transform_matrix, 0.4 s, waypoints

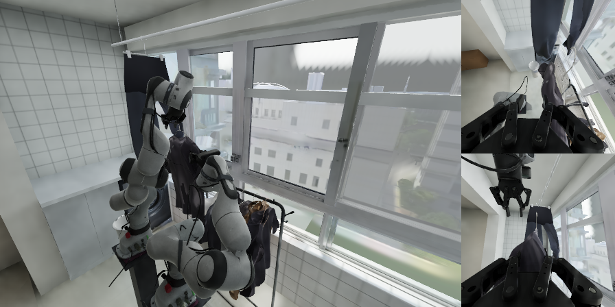R 306 25 1717, 14 94 31, 99 -15 1, 49. L 235 140 1856, 5 62 -78, 99 -11 -2, 50. Camera -332 -856 2101, 69 63 -35, 68 -73 1
right matrix: -0.053 0.989 0.140 0.306 -0.307 -0.150 0.940 0.025 0.950 0.007 0.312 1.717; gripper: 0.049
left matrix: 0.098 0.994 0.051 0.235 0.779 -0.109 0.618 0.140 0.620 -0.020 -0.785 1.856; gripper: 0.050

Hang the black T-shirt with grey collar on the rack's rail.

right matrix: -0.054 0.989 0.140 0.306 -0.306 -0.150 0.940 0.025 0.950 0.008 0.311 1.717; gripper: 0.009
left matrix: 0.119 0.990 0.071 0.305 0.792 -0.138 0.595 0.144 0.599 -0.015 -0.800 1.848
